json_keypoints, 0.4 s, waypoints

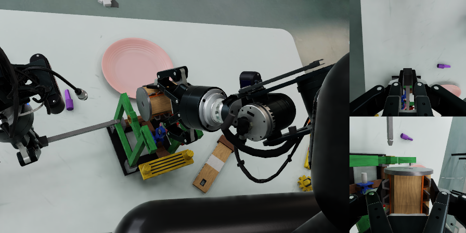R 354 9 215, 51 38 -77, 76 21 61, 63. L 297 236 168, 8 -26 -96, 96 26 1, 16. Camera 3 203 857, 42 -30 -85, -15 -95 27
{"right": {"points": [292.2, -36.6, 307.4, 322.2, 0.3, 189.7, 385.4, 17.6, 240.3]}, "left": {"points": [288.2, 266.7, 283.5, 314.8, 240.8, 168.0, 280.0, 231.3, 167.7]}}

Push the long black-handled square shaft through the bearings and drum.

{"right": {"points": [292.4, -36.5, 307.6, 329.1, 2.2, 195.3, 378.6, 15.7, 234.9]}, "left": {"points": [287.7, 260.3, 285.6, 306.2, 232.0, 170.0, 286.9, 227.0, 169.9]}}
